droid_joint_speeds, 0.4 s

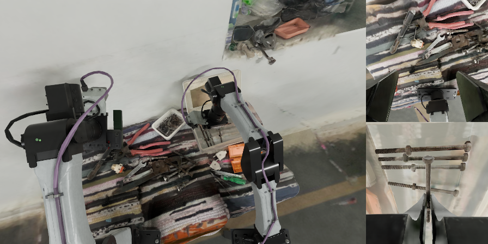R joints 18 134 120 -77 -11 -88, 429 -94 58, -8 18 -98, 96 28 -3, 6. L joints 10 84 109 -86 4 10, 275 273 308, 49 1 -87, -2 -100 -2, 87. Camera 50 38 875, 44 1 -90, 0 -100 -1

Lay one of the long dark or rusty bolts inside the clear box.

[0.00, 0.00, -0.17, 0.17, 0.00, 0.00, 1.00, 0.00, 0.00, 0.00, 0.00, 0.00, 0.00, 0.00]
